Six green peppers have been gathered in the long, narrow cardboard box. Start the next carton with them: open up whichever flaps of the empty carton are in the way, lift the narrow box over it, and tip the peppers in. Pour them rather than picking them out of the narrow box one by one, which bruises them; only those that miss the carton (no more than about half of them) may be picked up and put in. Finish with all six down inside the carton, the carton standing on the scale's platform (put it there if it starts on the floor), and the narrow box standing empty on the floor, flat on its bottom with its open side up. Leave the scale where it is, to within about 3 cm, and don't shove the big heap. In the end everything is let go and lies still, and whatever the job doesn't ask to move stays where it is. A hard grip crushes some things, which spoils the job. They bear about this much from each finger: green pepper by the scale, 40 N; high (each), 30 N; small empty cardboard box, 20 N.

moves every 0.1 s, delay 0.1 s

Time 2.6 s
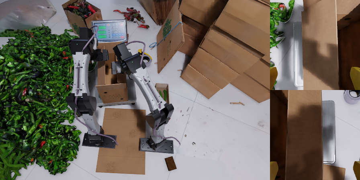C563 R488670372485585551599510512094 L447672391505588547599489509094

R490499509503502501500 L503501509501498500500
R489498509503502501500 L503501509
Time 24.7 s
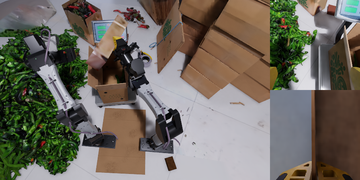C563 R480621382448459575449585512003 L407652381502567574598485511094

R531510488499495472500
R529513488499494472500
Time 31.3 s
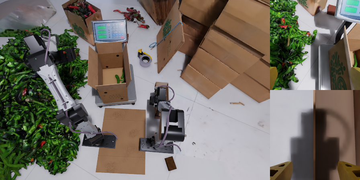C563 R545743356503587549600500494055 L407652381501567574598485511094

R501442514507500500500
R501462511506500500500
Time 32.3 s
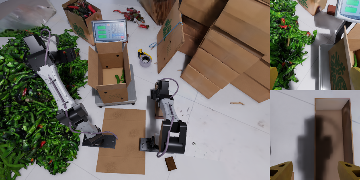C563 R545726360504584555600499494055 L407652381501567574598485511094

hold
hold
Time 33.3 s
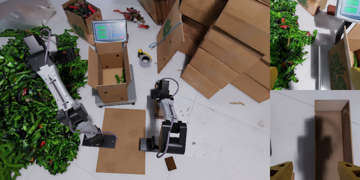C563 R545725360504583555600499494055 L407652381501567574598485511094

hold
hold
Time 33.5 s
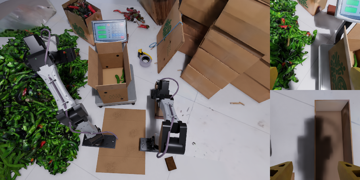C563 R545725360504583555600499494055 L407652381501567574598485512094

hold
hold
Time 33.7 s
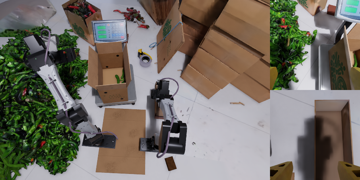C563 R545725360504583555600499494055 L407652381501567574598485512094

done
